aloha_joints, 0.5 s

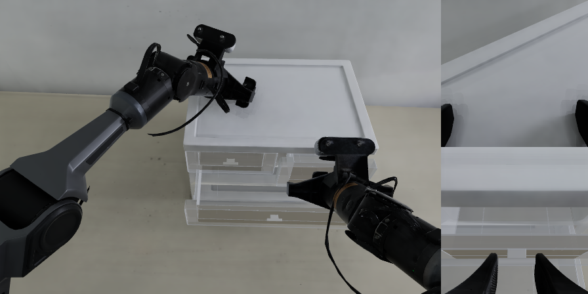R joints 27 79 -44 -49 24 65, 350 -197 186, 71 1 -70, 1 -100 -1, 28. L joints -30 126 -120 1 37 0, 543 -10 243, 68 -37 -63, -48 -88 0, 99. Camera 5 -23 716, 61 3 -79, 6 -100 0
[-0.524, 2.207, -2.095, 0.017, 0.645, -0.009, 1.00, 0.468, 1.381, -0.765, -0.858, 0.410, 1.128, 0.29]

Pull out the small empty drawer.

[-0.520, 2.230, -2.066, 0.012, 0.665, -0.002, 1.00, 0.551, 1.270, -0.662, -0.893, 0.477, 1.197, 0.14]
